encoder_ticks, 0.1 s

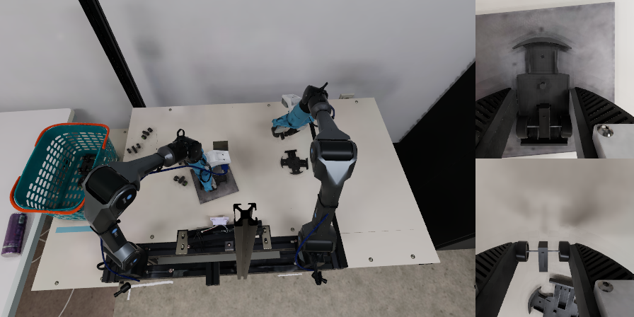R joints -6 115 -91 18 65 -23, 429 -253 203, 14 26 -96, 22 -95 -23, 50. L joints -39 104 -66 -11 48 47, 263 31 164, 4 -21 -98, -98 -20 0, 49. Camera -172 -49 1061, 50 -2 -86, -5 -100 -1
1980,3355,1010,2249,2788,1785,50,1600,3231,1299,1923,2593,2577,49

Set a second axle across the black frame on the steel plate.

2026,3305,1115,2356,2800,2080,40,1600,3231,1299,1923,2593,2577,36
